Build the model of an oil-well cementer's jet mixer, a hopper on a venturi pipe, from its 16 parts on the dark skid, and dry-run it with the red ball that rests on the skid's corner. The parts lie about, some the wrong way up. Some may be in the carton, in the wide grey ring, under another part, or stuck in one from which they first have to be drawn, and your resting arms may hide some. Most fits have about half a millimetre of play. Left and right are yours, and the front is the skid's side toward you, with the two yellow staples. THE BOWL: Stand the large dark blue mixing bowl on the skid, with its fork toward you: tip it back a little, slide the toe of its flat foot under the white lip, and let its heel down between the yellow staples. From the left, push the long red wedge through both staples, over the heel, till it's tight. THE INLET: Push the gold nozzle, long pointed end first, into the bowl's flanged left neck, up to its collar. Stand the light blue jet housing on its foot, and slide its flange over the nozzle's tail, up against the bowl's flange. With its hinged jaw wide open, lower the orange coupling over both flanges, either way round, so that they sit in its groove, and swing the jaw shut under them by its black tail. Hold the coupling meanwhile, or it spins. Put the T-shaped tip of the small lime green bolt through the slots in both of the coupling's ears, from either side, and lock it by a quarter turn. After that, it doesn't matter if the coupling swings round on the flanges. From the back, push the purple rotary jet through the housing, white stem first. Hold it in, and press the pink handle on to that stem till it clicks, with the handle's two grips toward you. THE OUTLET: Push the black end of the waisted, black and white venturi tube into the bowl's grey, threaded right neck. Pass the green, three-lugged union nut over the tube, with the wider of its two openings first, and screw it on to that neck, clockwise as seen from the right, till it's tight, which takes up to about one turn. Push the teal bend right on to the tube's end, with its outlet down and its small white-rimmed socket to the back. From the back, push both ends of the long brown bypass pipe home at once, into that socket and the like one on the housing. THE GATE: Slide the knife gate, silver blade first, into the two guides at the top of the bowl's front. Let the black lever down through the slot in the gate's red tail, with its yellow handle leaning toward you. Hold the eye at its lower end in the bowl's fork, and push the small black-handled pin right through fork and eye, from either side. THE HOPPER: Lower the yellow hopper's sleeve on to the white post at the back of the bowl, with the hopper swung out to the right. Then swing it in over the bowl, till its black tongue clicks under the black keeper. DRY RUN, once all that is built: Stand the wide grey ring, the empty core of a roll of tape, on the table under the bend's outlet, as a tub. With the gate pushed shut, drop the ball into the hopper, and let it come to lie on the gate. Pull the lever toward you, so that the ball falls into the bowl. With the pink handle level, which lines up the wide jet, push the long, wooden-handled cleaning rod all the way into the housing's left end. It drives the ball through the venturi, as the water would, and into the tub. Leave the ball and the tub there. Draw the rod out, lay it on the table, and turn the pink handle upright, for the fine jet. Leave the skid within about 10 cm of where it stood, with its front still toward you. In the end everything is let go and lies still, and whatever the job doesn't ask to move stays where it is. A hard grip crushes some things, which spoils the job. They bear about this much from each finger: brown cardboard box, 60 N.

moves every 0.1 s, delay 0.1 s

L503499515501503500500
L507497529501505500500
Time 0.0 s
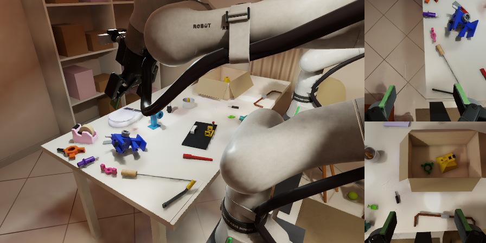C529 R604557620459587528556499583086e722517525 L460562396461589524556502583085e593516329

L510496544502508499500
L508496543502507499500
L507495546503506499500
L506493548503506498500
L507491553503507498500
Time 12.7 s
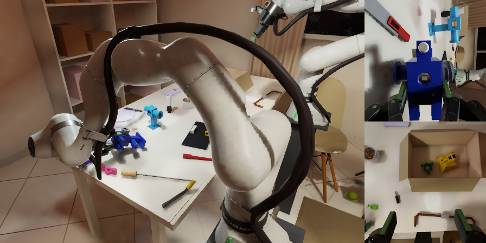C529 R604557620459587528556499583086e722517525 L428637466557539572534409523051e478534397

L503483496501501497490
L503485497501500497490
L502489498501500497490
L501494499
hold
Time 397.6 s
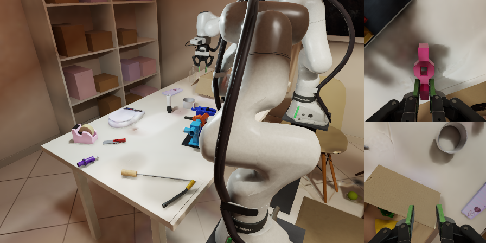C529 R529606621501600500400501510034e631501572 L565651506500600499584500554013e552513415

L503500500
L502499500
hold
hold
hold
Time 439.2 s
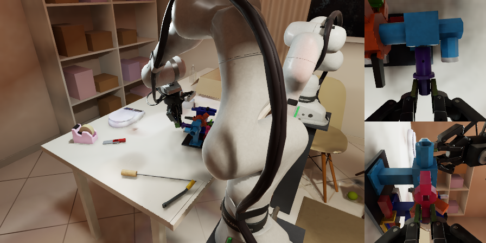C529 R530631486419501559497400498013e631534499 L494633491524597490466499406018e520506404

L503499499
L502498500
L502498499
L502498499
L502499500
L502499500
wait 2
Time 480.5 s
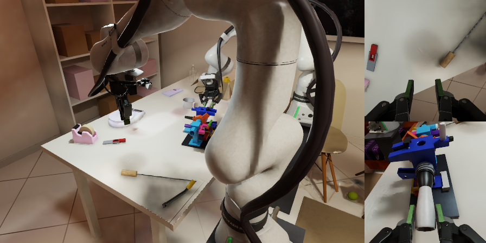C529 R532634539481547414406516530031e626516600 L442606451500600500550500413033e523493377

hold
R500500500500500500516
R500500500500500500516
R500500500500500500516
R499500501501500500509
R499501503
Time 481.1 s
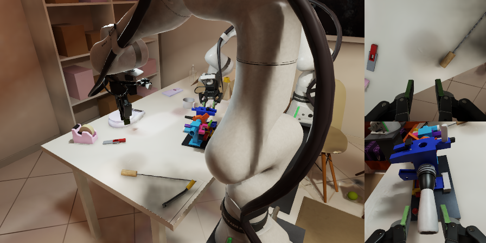C529 R533633538481546413406516529046e626516600 L442606451500600500550500413033e523493377

R499501504
R499501504
R500501504
R500502503
R501502503
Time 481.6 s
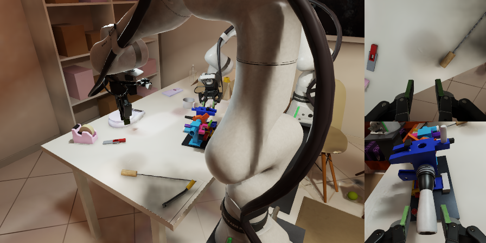C529 R532633538481546413406516529046e626516600 L442606451500600500550500413033e523493377

R501502503
R501502503
R502498509
R504494515
R507486527
R510479536
R511477532
R516470540502501497530
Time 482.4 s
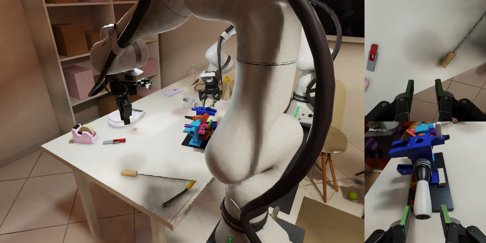C529 R533631546480548415406514530046e629514600 L442606451500600500550500413033e523493377

R521464546504502495530
R524470549507504493528
R527477549509505492520
R529487545511506491512
R525492529508504492500
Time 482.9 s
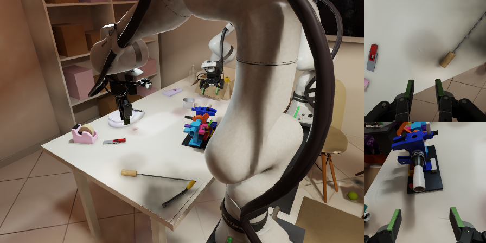C529 R536623565477555419408515536075e637507597 L442606451500600500550500413033e523493377

R525495527508504492500
R524496530508505492500
R526497537510506491500
R522497530508505493500
R521497532508506493500
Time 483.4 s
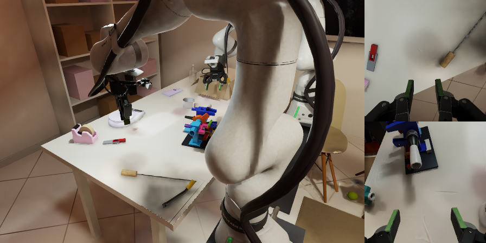C529 R542623579477565428412517543077e641502592 L442606451500600500550500413033e523493377

R521498533509507492500
R523499539511508492500
R519499530509506493500
R519499532509507494500
R520500534510508494500
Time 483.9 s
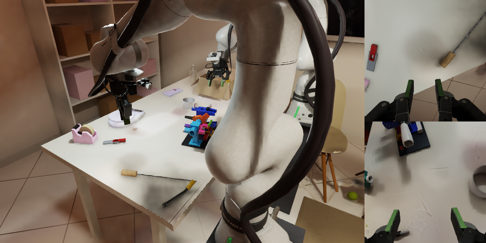C529 R547622593478574437416518551077e645499589 L442606451500600500550500413033e523493377

R521501540511509493500
R519500531509507494500
R518500532509507495500
R519500534510508495500
R521501540511509495500
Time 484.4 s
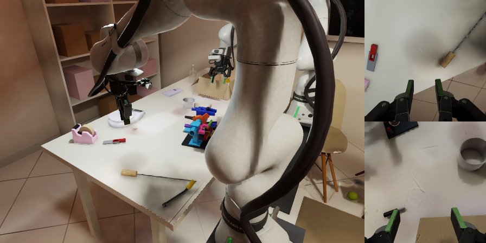C529 R552622605478582447421517559077e647497587 L442606451500600500550500413033e523493377

R518500530508508496500
R518500531508508496500
R519501534509509496500
R521501540511510495500
R518501530508508496500
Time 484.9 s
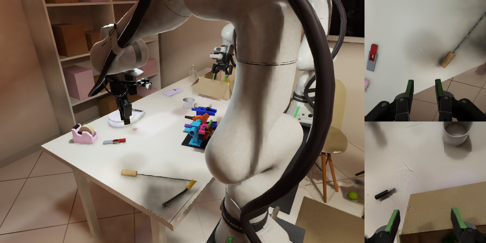C529 R557622621477589460427512568077e649496585 L442606451500600500550500413033e523493377

R518502531508508496500
R518503533509509496500
R520505539511510496500
R517504529508508497500
R516513526507507497500
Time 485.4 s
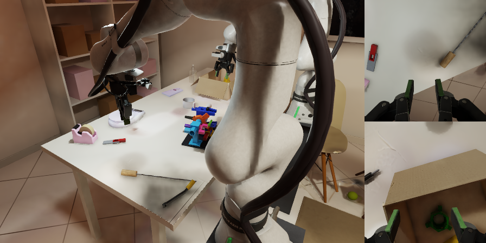C529 R562623635477594473434506575077e650496586 L442606451500600500550500413033e523493377

R515522525506507497500
R515530526506507497500
R511529520504505498500
R508531515502504498500
R504529511501504499500
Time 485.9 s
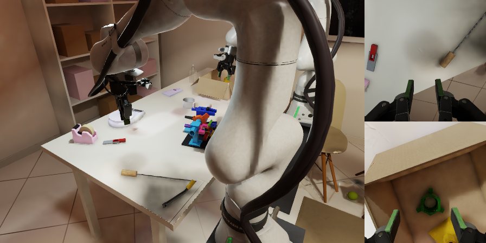C529 R567629645479596482439501579077e650497589 L442606451500600500550500413033e523493377

R503528509501503499500
R502525507501503499500
R501522506
R501519505
R500517504
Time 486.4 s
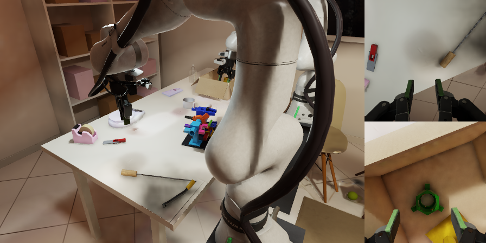C529 R569636649479597485440500580077e648500594 L442606451500600500550500413033e523493377

R499516504
R499515505
R499515505500502500500
R498513504
R498510503
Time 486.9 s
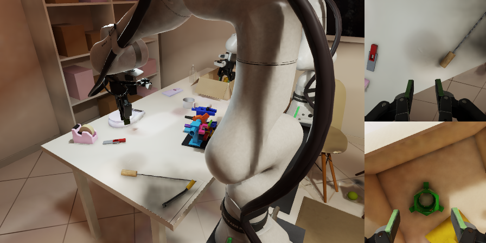C529 R569640650479597485441500581077e647501596 L442606451500600500550500413033e523493377

R498508502
R498506502
R498506501
R498506501
R498506501
R498504501
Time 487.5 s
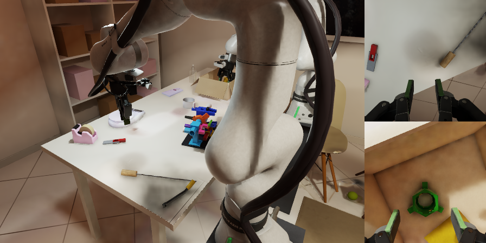C529 R569641650479597485442500581077e646502597 L442606451500600500550500413033e523493377

R499502500
hold
hold
hold
hold
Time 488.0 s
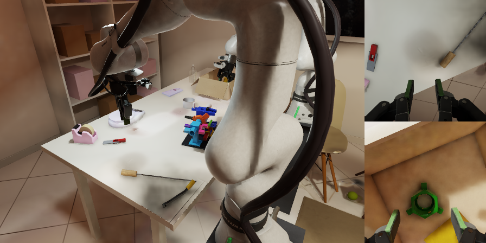C529 R569642651479597485442500582077e646503598 L442606451500600500550500413033e523493377

R498509497500500499500
R495519495499500498500
R494528494
R492534494
R493531497
R494526498
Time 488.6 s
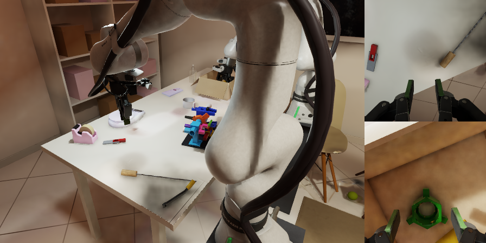C529 R568649648481597485442501582077e643506601 L442606451500600500550500413033e523493377

R496516501
R497508502
R498502502
hold
R500500501500500500460
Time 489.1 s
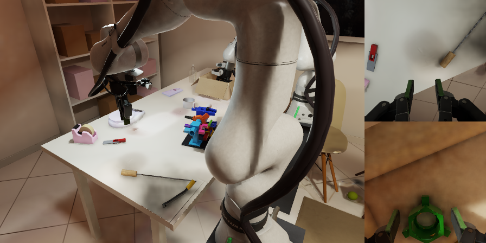C529 R566654648480597484442502582077e641509604 L442606451500600500550500413033e523493377

R500500500500500500460
R501501500500500500460
R501501499500500500460
R501501499500500500460
R501501499500499500460
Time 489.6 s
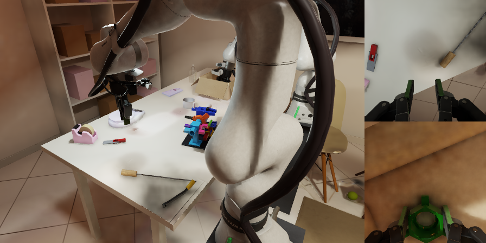C529 R566654648480597484442501582051e641509604 L442606451500600500550500413033e523493377

R501501499500499500460
R501501499500499500460
R501501499
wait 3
R500495499
R500489500
R499473500
R498458500
R498444500
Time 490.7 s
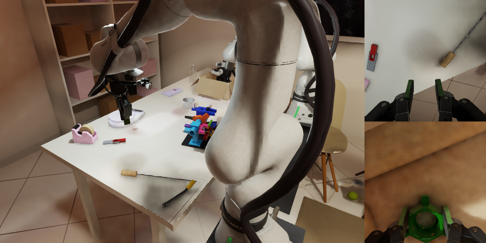C529 R566654649480597485442501581051e641509604 L442606451500600500550500413033e523493377

R499436498
R500434496
R501435495
R502437494498502499490
R501438494497502499490
